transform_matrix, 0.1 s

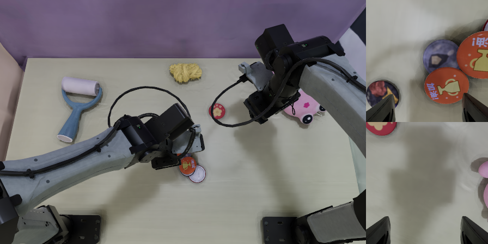R 296 -209 122, -1 0 -100, 56 -83 -1, 64. L 211 30 53, 15 -21 -97, -98 -19 -11, 61. Camera 63 -12 744, 30 1 -95, 1 -100 -1
right matrix: 0.831 0.556 -0.010 0.296 0.556 -0.831 0.004 -0.209 -0.006 -0.008 -1.000 0.122; gripper: 0.064
left matrix: 0.163 -0.975 0.150 0.211 -0.959 -0.192 -0.206 0.030 0.230 -0.111 -0.967 0.053; gripper: 0.061

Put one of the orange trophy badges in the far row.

right matrix: 0.831 0.556 -0.009 0.296 0.556 -0.831 0.004 -0.209 -0.005 -0.008 -1.000 0.122; gripper: 0.065
left matrix: 0.019 -0.986 0.167 0.201 -0.961 -0.064 -0.270 0.022 0.277 -0.155 -0.948 0.059; gripper: 0.062
